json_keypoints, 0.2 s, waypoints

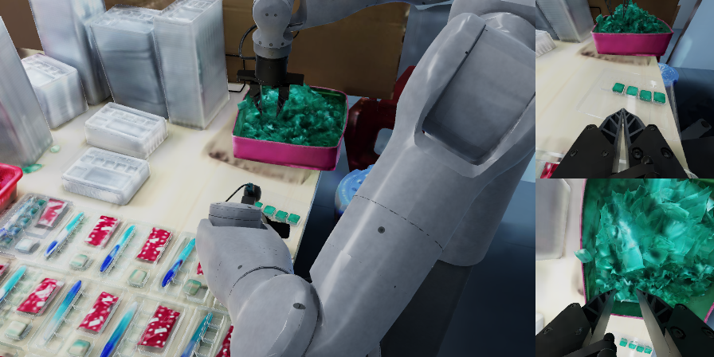R 437 -222 93, 0 0 -100, -92 -39 0, 30. L 326 37 20, 26 -72 -64, -94 -34 0, 0. Camera -28 677 759, 35 -68 -65, -88 -47 2
{"right": {"points": [436.6, -222.2, 212.5, 459.9, -212.4, 92.5, 413.5, -232.0, 92.5]}, "left": {"points": [294.8, 123.9, 96.8, 316.8, 33.9, 19.8, 335.6, 40.7, 19.9]}}

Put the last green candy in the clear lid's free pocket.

{"right": {"points": [437.6, -223.2, 207.0, 461.5, -213.6, 87.1, 414.7, -233.2, 86.9]}, "left": {"points": [294.5, 123.8, 96.8, 316.7, 33.9, 19.8, 335.6, 40.8, 19.9]}}
